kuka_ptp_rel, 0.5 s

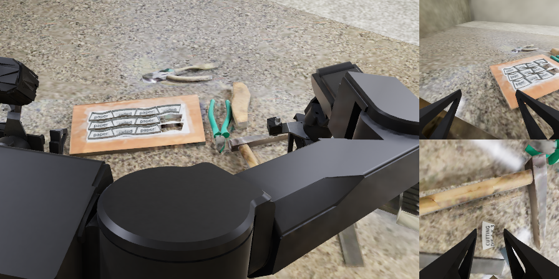R joints -66 36 85 -49 22 71 -32, 490 -313 20, -11 33 -94, 96 30 0, 49. L joints -5 -4 0 105 5 0 -31, 442 213 68, 93 -2 -36, -2 -100 2, 99. Camera -195 -264 803, 67 13 -73, 19 -98 0

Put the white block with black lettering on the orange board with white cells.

R: PTP_REL {A1 -0.03, A2 0.00, A3 -0.15, A4 0.01, A5 0.13, A6 0.16, A7 0.00}
R: GRIP(49.5)
